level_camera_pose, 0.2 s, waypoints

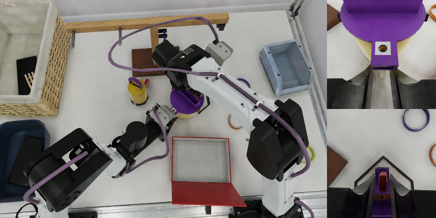R 114 693 332, 53 71 46, 67 -2 -74, 20. L 20 772 247, 69 22 69, 70 0 -71, 23. Camera 811, -1 94 33, 100 1 0
R528673333553571546567498426020 L505693312569522569570500429023

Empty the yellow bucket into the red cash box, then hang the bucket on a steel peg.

R529673333553571546567498426000 L505693312570522568570500429000
